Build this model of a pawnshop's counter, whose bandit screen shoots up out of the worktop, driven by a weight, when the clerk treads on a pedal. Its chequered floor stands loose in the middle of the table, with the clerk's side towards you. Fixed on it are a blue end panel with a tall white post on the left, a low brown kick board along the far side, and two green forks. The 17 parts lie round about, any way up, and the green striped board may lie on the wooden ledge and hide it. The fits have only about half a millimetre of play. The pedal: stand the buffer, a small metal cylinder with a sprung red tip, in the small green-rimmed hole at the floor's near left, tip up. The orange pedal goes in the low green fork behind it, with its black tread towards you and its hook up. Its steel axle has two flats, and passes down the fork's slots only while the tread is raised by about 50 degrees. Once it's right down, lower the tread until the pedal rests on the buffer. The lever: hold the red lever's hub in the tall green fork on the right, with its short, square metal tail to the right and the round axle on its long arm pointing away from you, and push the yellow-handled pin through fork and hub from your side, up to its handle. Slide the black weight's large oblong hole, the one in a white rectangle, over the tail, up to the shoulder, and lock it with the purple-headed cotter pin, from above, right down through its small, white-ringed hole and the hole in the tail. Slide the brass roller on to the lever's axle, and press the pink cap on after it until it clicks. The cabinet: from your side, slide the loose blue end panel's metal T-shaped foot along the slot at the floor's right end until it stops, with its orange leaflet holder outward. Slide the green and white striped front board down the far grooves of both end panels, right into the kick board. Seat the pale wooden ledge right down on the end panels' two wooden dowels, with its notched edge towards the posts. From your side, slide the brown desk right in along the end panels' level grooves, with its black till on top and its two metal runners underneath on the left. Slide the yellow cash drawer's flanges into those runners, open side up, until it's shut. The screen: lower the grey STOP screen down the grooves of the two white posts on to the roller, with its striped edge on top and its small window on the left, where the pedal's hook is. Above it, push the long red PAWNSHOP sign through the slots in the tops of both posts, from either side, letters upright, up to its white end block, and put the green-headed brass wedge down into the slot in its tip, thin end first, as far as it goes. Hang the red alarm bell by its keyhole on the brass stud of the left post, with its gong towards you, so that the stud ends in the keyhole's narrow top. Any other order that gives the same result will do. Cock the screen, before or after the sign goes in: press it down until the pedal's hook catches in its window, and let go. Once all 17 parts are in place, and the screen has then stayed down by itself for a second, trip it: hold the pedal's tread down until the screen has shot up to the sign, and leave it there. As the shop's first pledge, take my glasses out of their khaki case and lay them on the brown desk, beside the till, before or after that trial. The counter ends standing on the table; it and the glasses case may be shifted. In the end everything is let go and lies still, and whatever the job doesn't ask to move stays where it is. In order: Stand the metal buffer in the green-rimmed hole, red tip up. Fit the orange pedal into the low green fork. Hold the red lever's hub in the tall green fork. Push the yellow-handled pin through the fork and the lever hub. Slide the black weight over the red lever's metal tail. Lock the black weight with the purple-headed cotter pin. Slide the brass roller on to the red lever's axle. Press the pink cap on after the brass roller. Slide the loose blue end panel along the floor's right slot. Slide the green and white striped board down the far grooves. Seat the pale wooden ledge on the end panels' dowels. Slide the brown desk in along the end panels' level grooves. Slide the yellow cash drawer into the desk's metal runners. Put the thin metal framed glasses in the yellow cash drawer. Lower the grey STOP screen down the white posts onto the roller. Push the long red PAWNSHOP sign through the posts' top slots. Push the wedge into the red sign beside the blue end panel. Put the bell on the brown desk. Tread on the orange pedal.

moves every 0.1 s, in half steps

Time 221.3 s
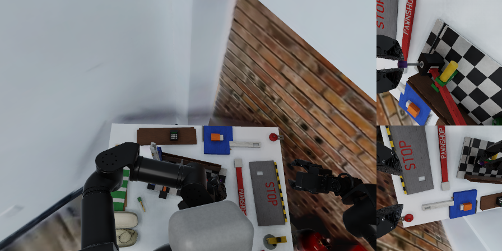C566 R601760318470587540514462592052e644684211 L539788317526585546452470582012e446709302

L490524503502502500490
L490522503
L492516501
L494512500
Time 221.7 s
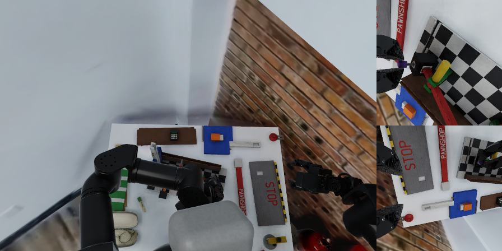C566 R601760318470587540514462592052e644684211 L537791317526585546453469583012e445711301

L494512500
L494512500
L496512500
L496512500
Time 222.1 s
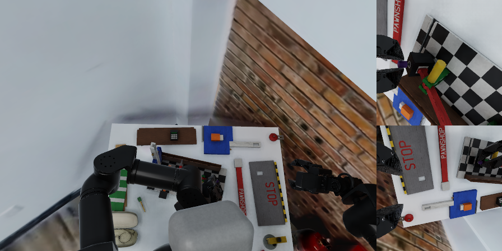C566 R601760318470587540514462592052e644684211 L536794317526585546453469583012e444712300

L494512502e491514493
L496508502e491512493
hold
hold
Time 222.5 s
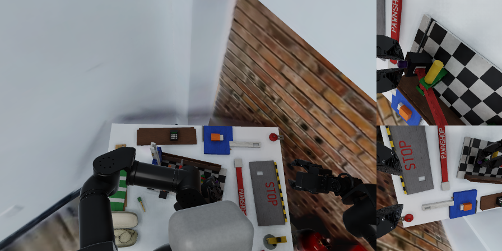C566 R601760318470587540514462592052e644684211 L536795318526585546453470583012e443713299

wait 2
L498502500500500498514
L498502500500500498513
L498502500500500500511
L504496498
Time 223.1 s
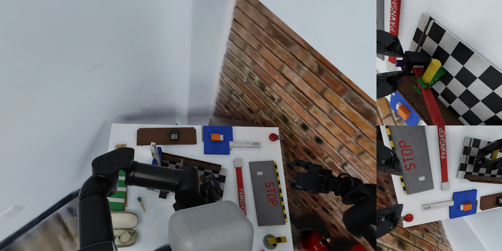C566 R601760318470587540514462592052e644684211 L535795318526585546452470583023e442714299

L504496498
L506496498
L506496500
L506496500
L504496500
L504496498
L506496498
L506496498
L504496498
L504496500
L504496498
L504496498
L504496500
L504496500
L504496498
L504496500
R476512496500502506481 L501484492
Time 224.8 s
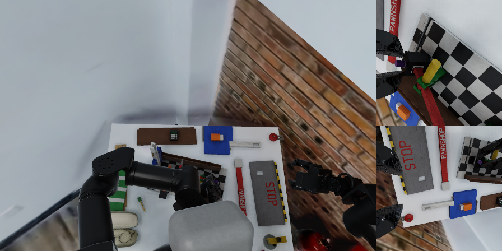C566 R601760318470587540514462592052e644684211 L535796318526585546452470583023e442714299

R453524493499504510481 L497474486
R437536485497506512484 L489466487
R433538483497506514494 L479462489500500496500
R434538481495504514500 L475462490
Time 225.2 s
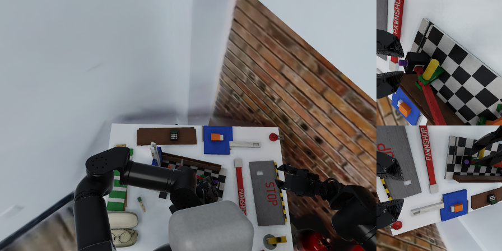C566 R589766317464583542523464591033e644685215 L531790315527585545452471583023e437711299

R438540478495506512500 L463464493500498494500
R438542474495508512500 L454466495497498492500
R436544471493510515500 L446468498497498492500
R460528479495506508500 L468476502
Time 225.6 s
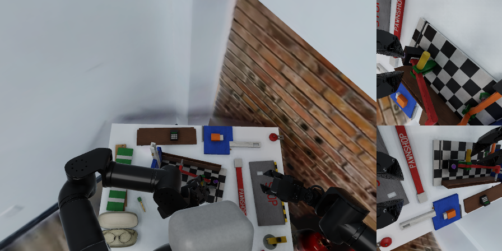C566 R577773313459581542531469590033e645686219 L522785314529585544450474583023e425708295

R464528473492506507500 L462480503498500494500
R456534469493510511500 L448478502495498492500
R441542458489512513500 L428474509497496492500
R462530469493508509500 L456480505500498494500
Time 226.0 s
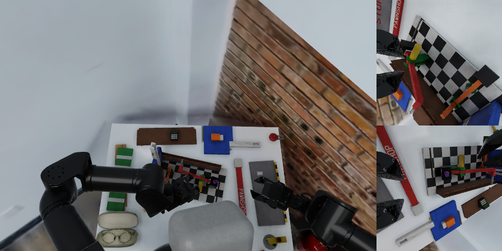C566 R569779308457580542540475588033e645687223 L511782314532585542448479583023e412704289

R465528464490508507500 L454480507500498494500
R465534456488514507500 L446478504495500492500
R452540445487514509500 L426474509497498492500
R469528460490508507500 L455480509
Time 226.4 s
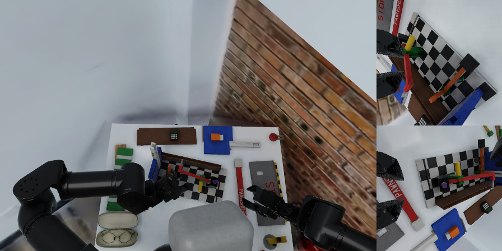C566 R562785301457580541549483586033e646688228 L500779315536584540446484583023e400700279

R475526456490510505500 L454482505500500496500
R474528448488516505500 L446478504497502492500
R463536431482518507500 L427474511497498492500
R477524456488510503500 L452482508
